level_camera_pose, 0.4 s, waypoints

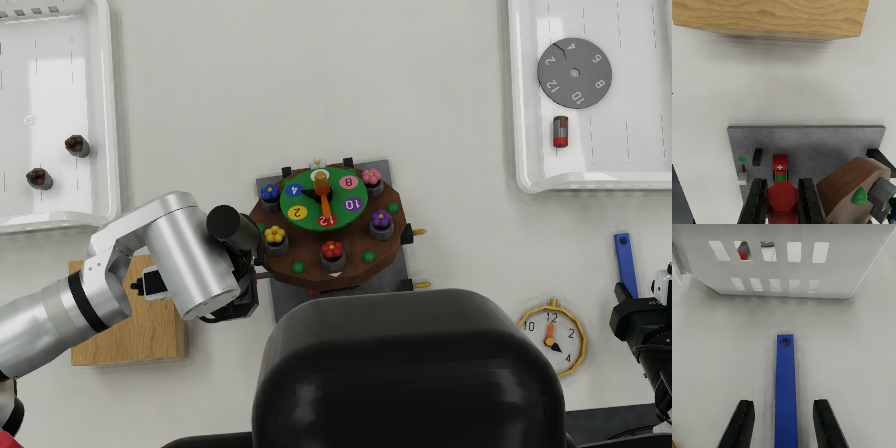R 441 1137 114, -7 65 76, 100 1 8, 42. L -126 1029 121, 10 100 1, -15 1 99, 20. Camera 1181, 0 98 19, 100 0 0
R610784279493565576600501508042 L468757280510600501485501599020

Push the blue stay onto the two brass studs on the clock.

R611792280493564576600501508043 L468757280510600501485501599000
